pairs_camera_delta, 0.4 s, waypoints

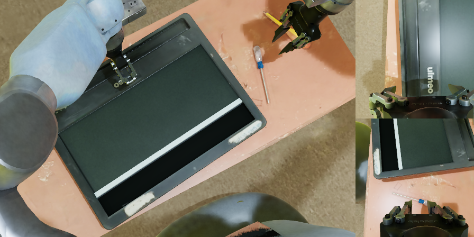R 228 -164 1003, -31 35 88, -43 -88 20, 31. L -141 -123 1054, 0 22 97, 56 81 -19, 103. Camera 1095, 0 -22 -97

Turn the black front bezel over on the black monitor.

R: position x=+1 y=+1 z=+0 rotation rx=-0.2 ry=+0.0 rz=+0.1 grip=+1 | L: position x=-1 y=+4 z=+16 rotation rx=+0.0 ry=+0.0 rz=+0.1
